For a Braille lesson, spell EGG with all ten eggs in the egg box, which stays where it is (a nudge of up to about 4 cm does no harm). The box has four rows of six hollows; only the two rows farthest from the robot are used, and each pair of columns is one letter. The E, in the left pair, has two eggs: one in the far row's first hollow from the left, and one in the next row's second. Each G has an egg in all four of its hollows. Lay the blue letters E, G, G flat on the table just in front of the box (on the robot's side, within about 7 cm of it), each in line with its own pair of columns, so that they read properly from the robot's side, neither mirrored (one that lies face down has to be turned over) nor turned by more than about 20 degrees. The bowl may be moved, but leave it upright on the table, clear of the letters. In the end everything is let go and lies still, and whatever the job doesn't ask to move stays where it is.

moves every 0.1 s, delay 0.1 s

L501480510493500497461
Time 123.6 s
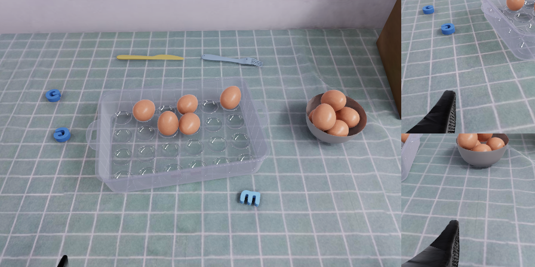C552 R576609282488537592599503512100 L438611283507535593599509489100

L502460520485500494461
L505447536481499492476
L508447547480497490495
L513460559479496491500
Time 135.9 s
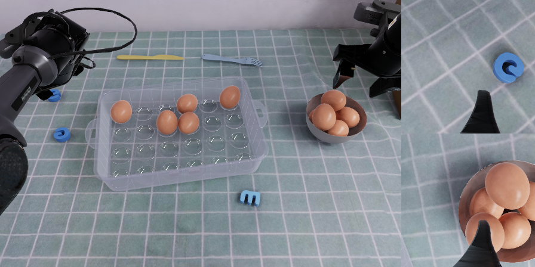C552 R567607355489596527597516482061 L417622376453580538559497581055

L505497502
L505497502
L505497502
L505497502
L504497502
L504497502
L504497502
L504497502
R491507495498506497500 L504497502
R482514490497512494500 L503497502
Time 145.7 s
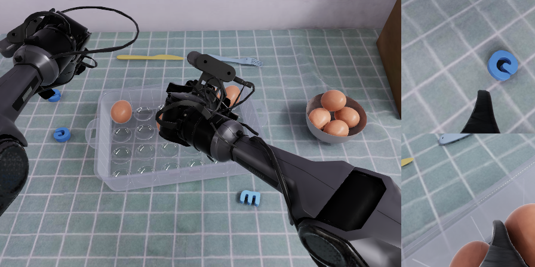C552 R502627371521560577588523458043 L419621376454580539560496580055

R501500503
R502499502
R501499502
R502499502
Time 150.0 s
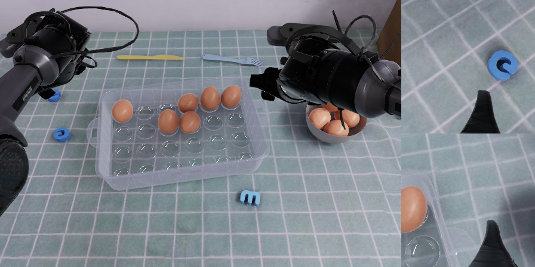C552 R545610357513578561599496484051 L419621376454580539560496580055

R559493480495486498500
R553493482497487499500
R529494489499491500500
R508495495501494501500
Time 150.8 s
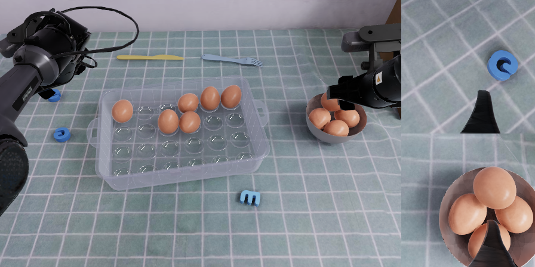C552 R567609350508582557600492498051 L419621376454580539560496580055

R491497499501499503500
R491497499501499503500
R491496499501499503500
R491496499
R492497499
R492496500
R492496500
R492496499
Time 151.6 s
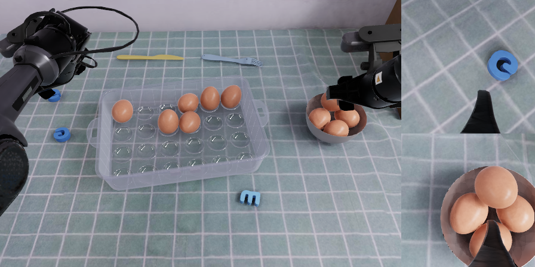C552 R567609350507582557600492499051 L419621376454580539560496580055

R492496500
R492496500
R492496500
R492496500
R492496500
R493496500
R494497500
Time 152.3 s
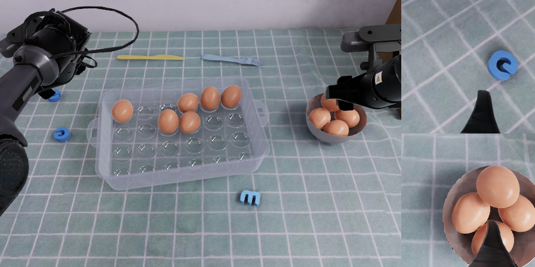C552 R566608350506582557600494498051 L419621376454580539560496580055

R495498500
R497499500
hold
hold
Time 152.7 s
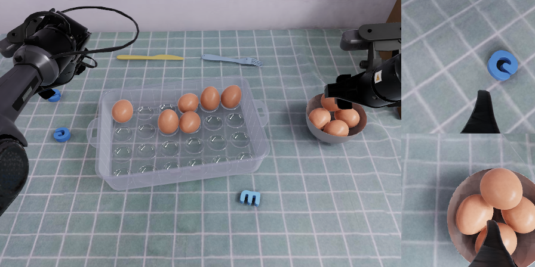C552 R565608350505582557600494499051 L419621376454580539560496580055

hold
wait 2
R499511512501499501508
R498523525502498501508
R498531531502498501500
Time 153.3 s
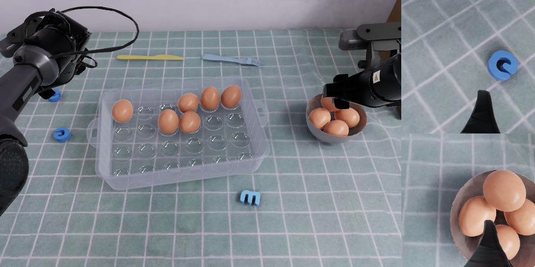C552 R564610353504581559600495500058 L419621376454580539560496580055

R501533531
R503528526
R504523522
R505519518
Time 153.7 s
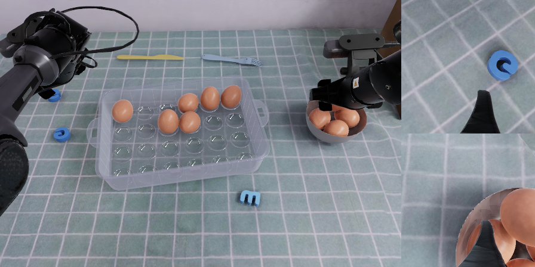C552 R563620361502581559600497502058 L419621376454580539560496580055

R505516516
R506510511
R506505507
R506503505
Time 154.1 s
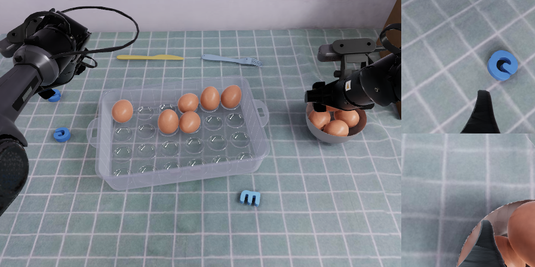C552 R563624364502581559600497502058 L419621376454580539560496580055

R505502504
R505502504
R505502503
R505502503
R505503503
R505503503
R505503503
R505503503
R505503503
R505502502
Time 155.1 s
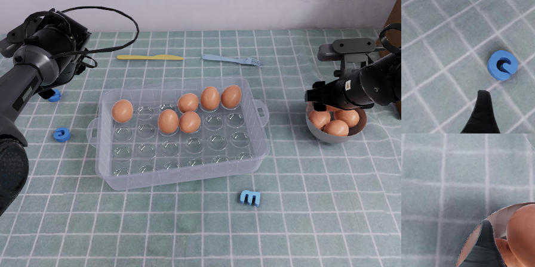C552 R564624364502581559600496502058 L419621376454580539560496580055

R503501502
hold
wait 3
R501500500500500500495
R501499500500500500495
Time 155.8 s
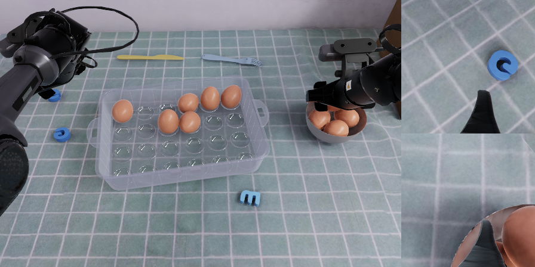C552 R564624365503581559600496501056 L419621376454580539560496580055

R500500500500500500490
R500500500500500500490
R500500500500500500490
R500500500500499500490
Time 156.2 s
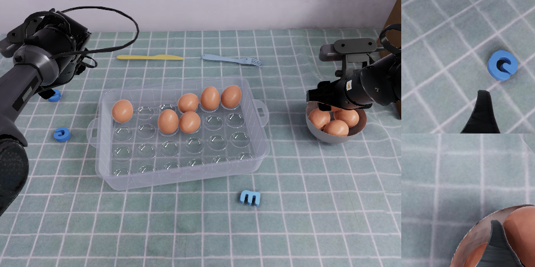C552 R564624365503581559600496501044 L419621376454580539560496580055

R500500500500499500490
R500500500500500500495
R499500499500500501495
R499486493500500501495
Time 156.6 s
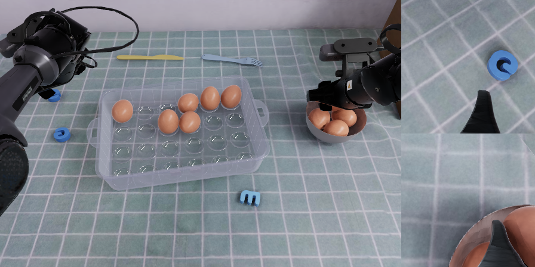C552 R565624365503581559600495501044 L419621376454580539560496580055

R498471488500500501505
R477465484498492497500
R456466482495484493500
R434477484493476490500
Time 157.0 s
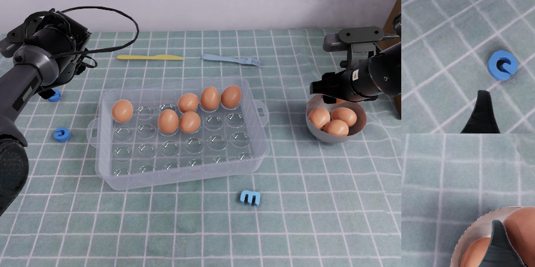C552 R560615363502581559599493508044 L419621376454580539560496580055

R423485485492471490500
R420493485492468490500
R421500484490467490500
R422504484490465490500
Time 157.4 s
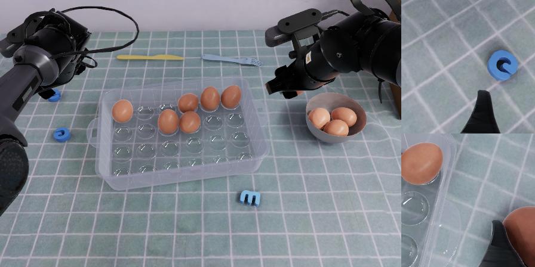C552 R534610361491584553589484542044 L419621376454580539560496580055

R422504484491464490500
R427507483492465492500
R433511483493466493500
R456510485494477495500
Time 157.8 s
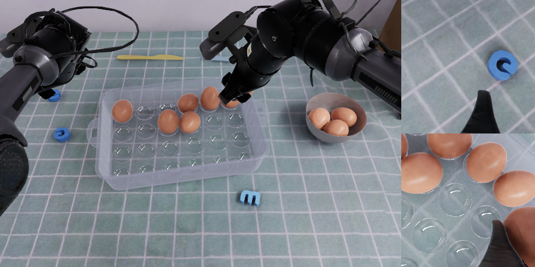C552 R510611360481589541565480573044 L419621376454580539560496580055

R478507487495488497500
R493503491496496499500
R498500494
R498499494
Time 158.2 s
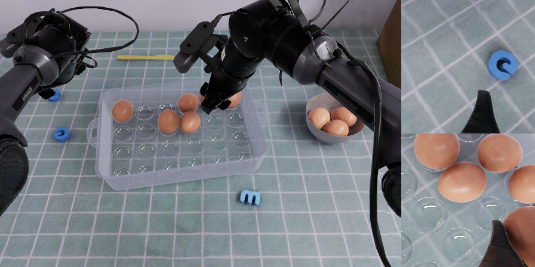C552 R504613358479591537557481580044 L419621376454580539560496580055

R498500494
R498500494
R498500494
R498500494
R498500494
R498500495
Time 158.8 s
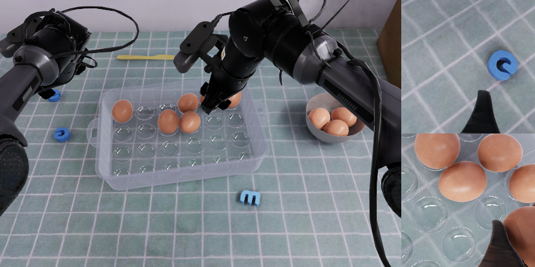C552 R504613358479591536557481580044 L419621376454580539560496580055

R498499497
R498499497
R498499497
R498500497
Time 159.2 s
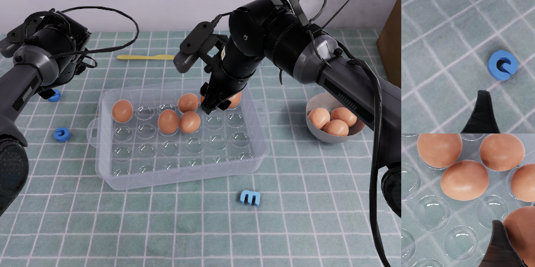C552 R504613357479591536557482580044 L419621376454580539560496580055

R498500497
R498500497
R498500497
R498500497
R498500498
R499500498
hold
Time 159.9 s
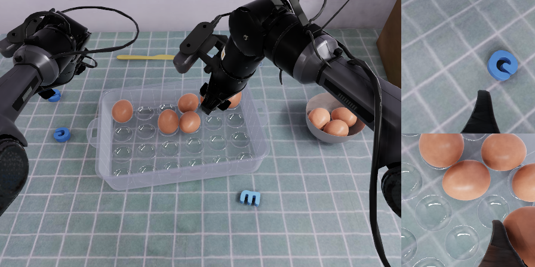C552 R504613357479591535557482580044 L419621376454580539560496580055

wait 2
R497514503497500501500
R495529506494501501500
R495534506494501501500
R498534506495501500500
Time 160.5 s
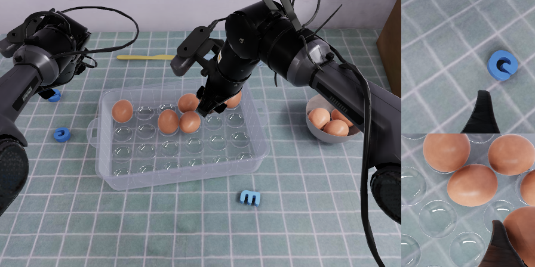C552 R502620358477592531557487581044 L419621376454580539560496580055

R500527506
R500519507
R500515508
R500515507
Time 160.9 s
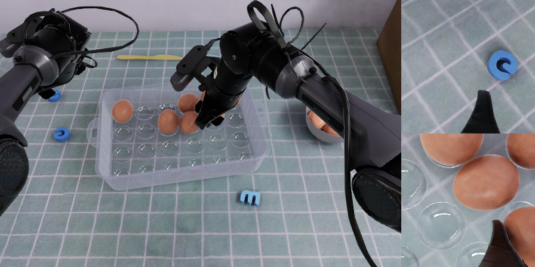C552 R502626358478593528557489582044 L419621376454580539560496580055

R501513505
R502510504
R503506503
R503504503
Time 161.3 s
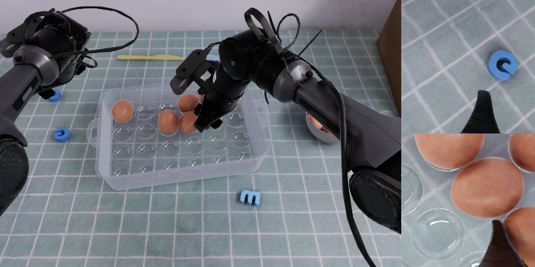C552 R501629359478593529557488581044 L419621376454580539560496580055

R502504504
R502503503
R502503504
R502503504
R502502504
R502502504
R502502504
R502502504
R502502504
R502502504
R502502504
R502502504
R502501503
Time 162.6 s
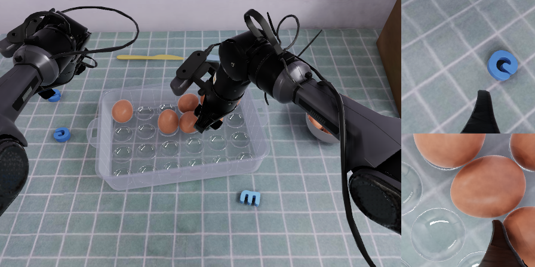C552 R501630359478593529557488581044 L419621376454580539560496580055

R501501502
hold
hold
hold
R501501500500500500514
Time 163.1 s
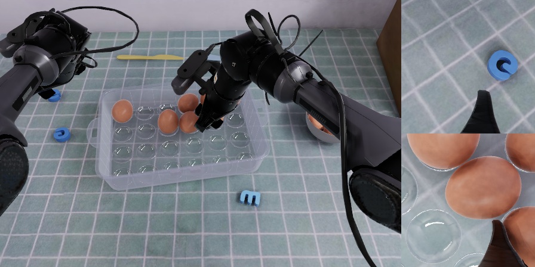C552 R502630359478593529557488581044 L419621376454580539560496580055

R501501500500500500508
hold
hold
hold
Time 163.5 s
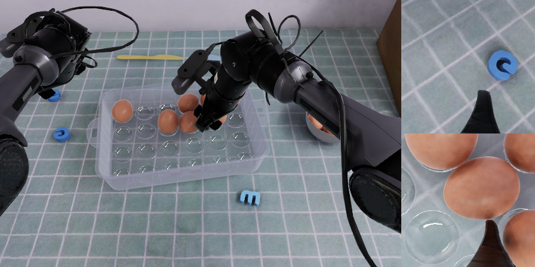C552 R502630360478593530557488581052 L419621376454580539560496580055

hold
hold
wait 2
R500486498
R502474497
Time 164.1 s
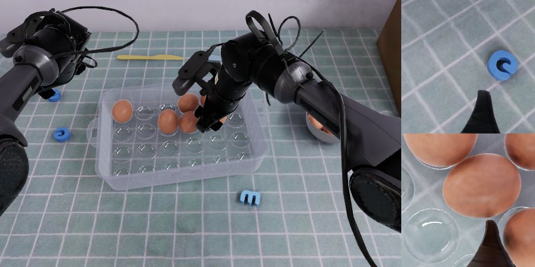C552 R502630359478593529557488581052 L419621376454580539560496580055

R511459494501498498500
R520447492503496497500
R542456493505490491500
R563473493505486486500
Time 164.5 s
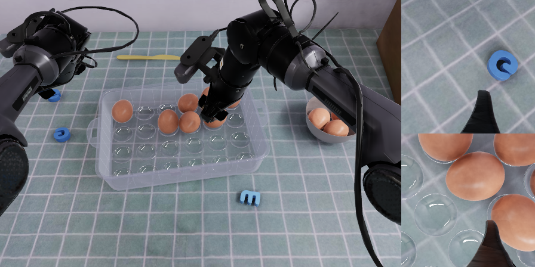C552 R505619357478593529554487583052 L419621376454580539560496580055

R576489494504482481500
R580494497505480479500
R578492498505478479500
R577489497504478479500
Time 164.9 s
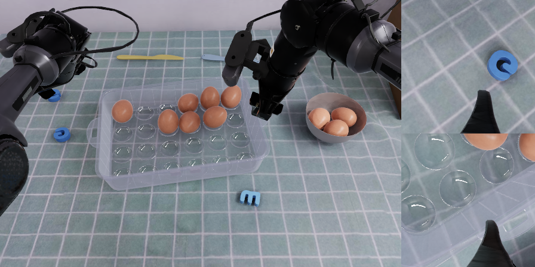C552 R532613354490595528530476592052 L419621376454580539560496580055

R576489496502478480500
R577489496501478480500
R572491496499479481500
R567492495498480482500
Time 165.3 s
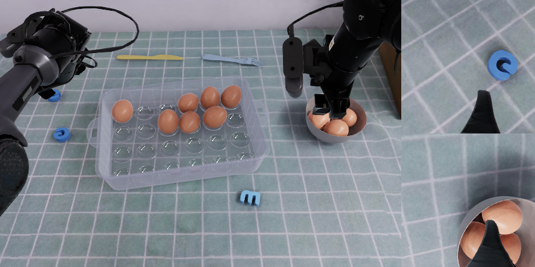C552 R556609352502596528501472596052 L419621376454580539560496580055

R544494496498487488500
R523497496498493493500
R508499497498498497500
R504500497
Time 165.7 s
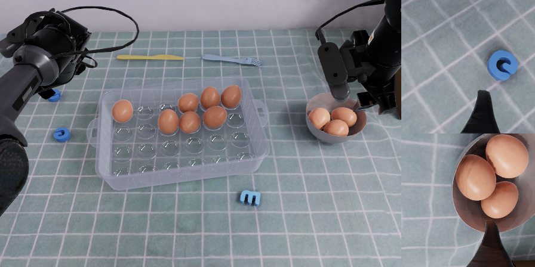C552 R566608351506596528487473595052 L419621376454580539560496580055

R504500497
R504499497
R504500497
R503499498
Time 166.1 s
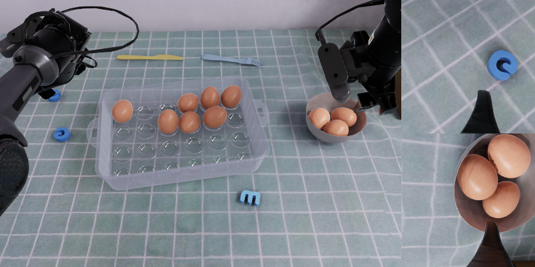C552 R566608351506596527487474596052 L419621376454580539560496580055

R503499499
R503499499
R503499499
R503503498498514502500
R502507498497527506500
R501510498496537510500
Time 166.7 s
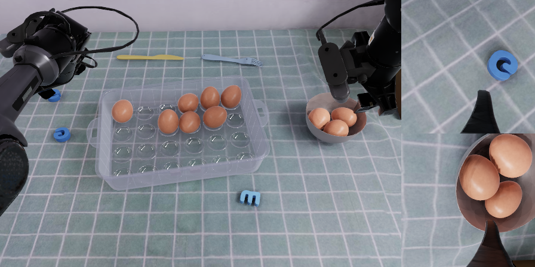C552 R566609350507596525499475597052 L419621376454580539560496580055

R501512498496540511500
R500512498496541512500
R499512499497542513500
R499512499497542513500
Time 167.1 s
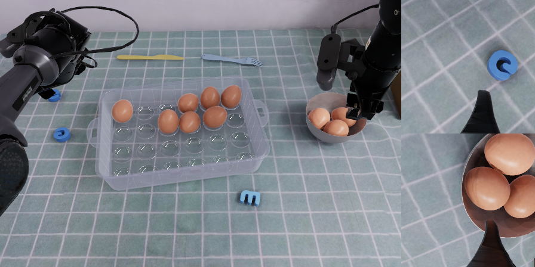C552 R566613349506598519543480588052 L419621376454580539560496580055

R498512499497542514500
R498512499496542514500
R498512499495542514500
R498513498494542513500
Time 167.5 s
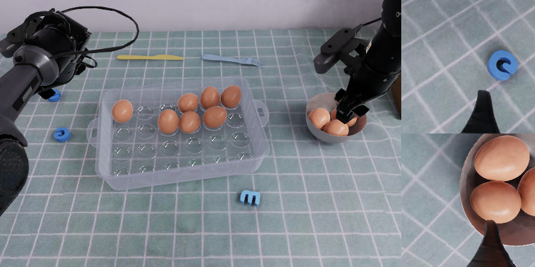C552 R566616349500599515580491559052 L419621376454580539560496580055

R498513498494542513500
R498514499494537511500
R499517499493532510500
R499521500495520506500
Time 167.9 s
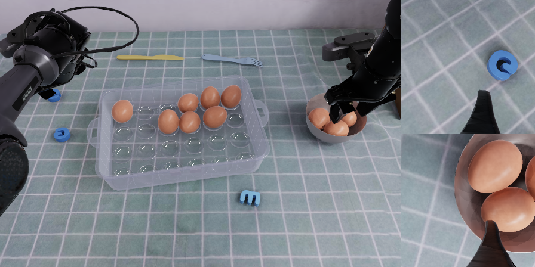C552 R565620349494599511598504520052 L419621376454580539560496580055

R498524501497511503500
R498525502498504501500
R497524503
R497522503
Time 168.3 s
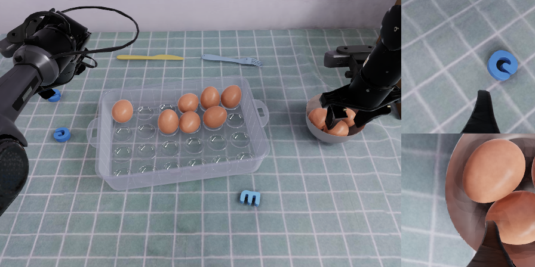C552 R566626349493599509599506511052 L419621376454580539560496580055

R496520502
R496514502
R497509501
R497507499
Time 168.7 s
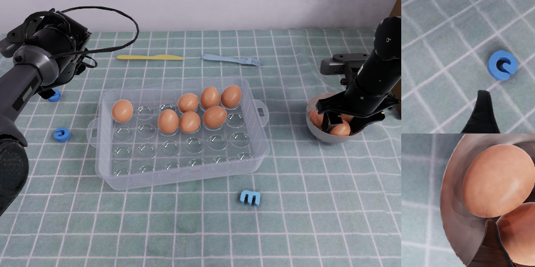C552 R565630349492599509599507511052 L419621376454580539560496580055

R497506499
R497506499
R497506499
R497505499
R497505499
R498505499
R498504499
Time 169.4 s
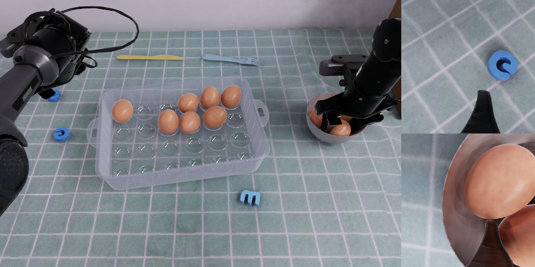C552 R565631349492599509599507511052 L419621376454580539560495580055

R498503499
R498503499
R498503499
R498503499
R498503499
R499503499
R499502500
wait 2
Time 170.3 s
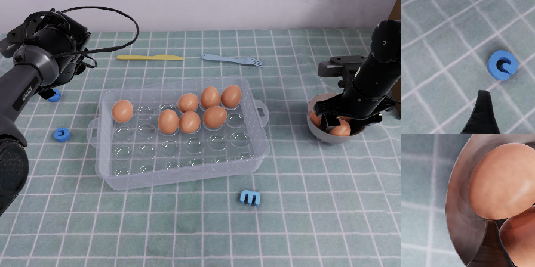C552 R565631349492599509599507511052 L419621376454580539560495580055

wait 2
R500501500500501500495
R500500500500501500495
R500500500500500500490
R500500500500500500490
R500500500501500500490
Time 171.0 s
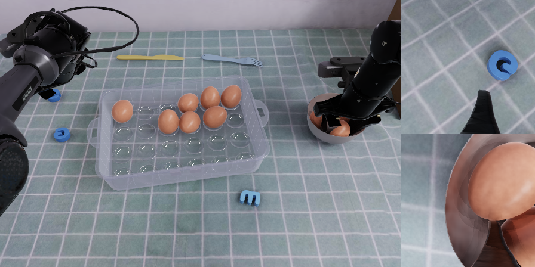C552 R565631349492599508599507510048 L419621376454580539560495580055

R500500500501500500505
hold
hold
hold
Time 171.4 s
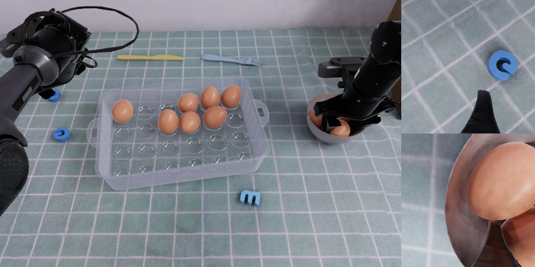C552 R565631349492599509599507510048 L419621376454580539560495580055

hold
hold
hold
R501487499
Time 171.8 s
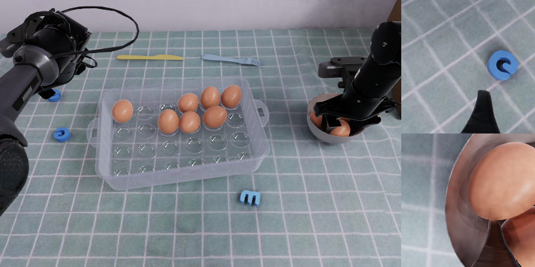C552 R565631349492599509599507510048 L419621376454580539560495580055

R501475498
R497458497502497500500
R494442498506495500500
R469450504510480498500
R447465509511467495500
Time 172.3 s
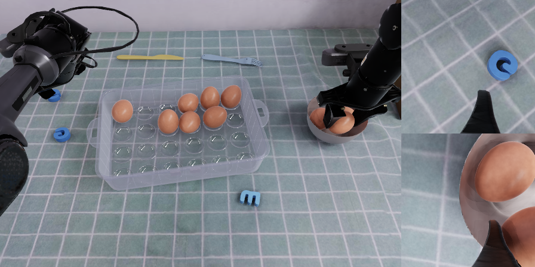C552 R562619349491599513599507516048 L419621376454580539560495580055

R430480513514456492500
R425487513515452490500
R427491514517453489500
R428491517519454490500
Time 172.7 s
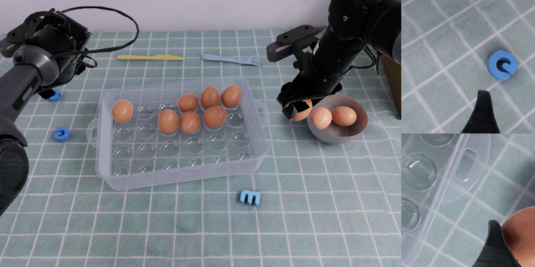C552 R536616352489597522577495563048 L419621376454580539560495580055

R433489518520457491500
R437488518520460491500
R461489514514474494500
R483491510508487497500
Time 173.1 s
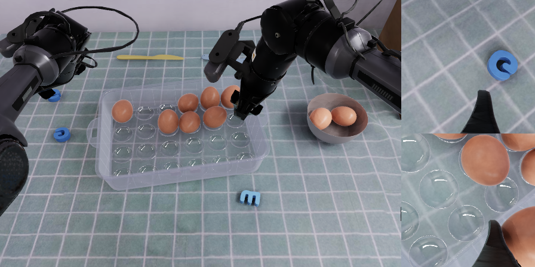C552 R514615356484593532541476588048 L419621376454580539560495580055

R499492508504497499500
R504491507504500499500
R504491507503500499500
R504492507503500499500
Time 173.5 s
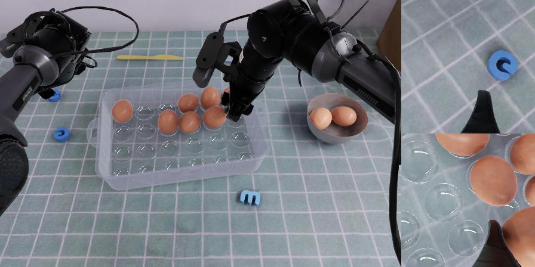C552 R513615357483593533538475589048 L419621376454580539560495580055

R503492506
R504492505
R503492505
R503492505
R503492505
R503492505
R503492505
R503494504
